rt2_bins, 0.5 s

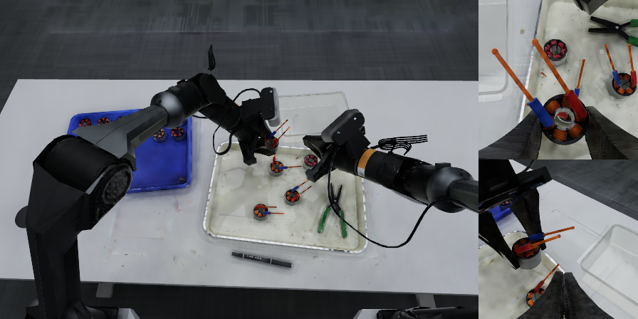R 354 -138 150, 64 62 -45, 69 -72 0, 0. L 373 -53 111, -2 -61 -79, -100 1 2, 34. Camera -7 -8 718, 49 3 -87, 1 -100 -3

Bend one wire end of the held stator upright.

0 154 150 111 129 128 128 255 128 128 128 128 128 128 255
